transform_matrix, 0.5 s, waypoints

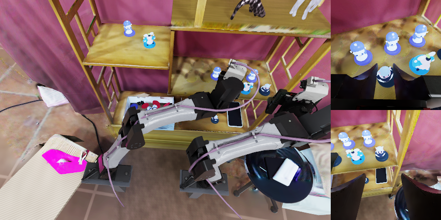R 212 -433 385, 97 -12 -21, -13 -99 -1, 71. L 330 -274 333, 93 -35 -14, -36 -93 -1, 31. Camera -196 -47 900, 54 3 -84, 8 -100 1
right matrix: 0.209 -0.127 0.970 0.212 -0.040 -0.992 -0.121 -0.433 0.977 -0.013 -0.213 0.385; gripper: 0.071
left matrix: 0.127 -0.357 0.926 0.330 -0.060 -0.934 -0.352 -0.274 0.990 -0.011 -0.140 0.333; gripper: 0.031

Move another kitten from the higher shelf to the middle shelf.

right matrix: 0.209 -0.126 0.970 0.212 -0.041 -0.992 -0.120 -0.433 0.977 -0.014 -0.212 0.385; gripper: 0.072
left matrix: 0.139 -0.357 0.924 0.330 -0.074 -0.934 -0.350 -0.275 0.988 -0.020 -0.156 0.328; gripper: 0.059
